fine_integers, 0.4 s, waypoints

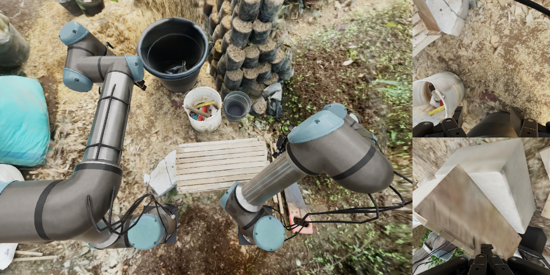R 314 -313 158, -58 75 -31, -57 -65 -50, 0. L 573 302 326, 1 -32 -95, 39 87 -29, 65. Camera 117 2 1096, 29 1 -96, 1 -100 0
31419,-31347,15821,-20202,3627,11088,47,57310,30184,32605,6088,29708,-4817,6537

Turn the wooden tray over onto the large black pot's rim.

31413,-31337,15817,-20197,3633,11090,8,43316,28711,27231,9855,26098,-12649,2387
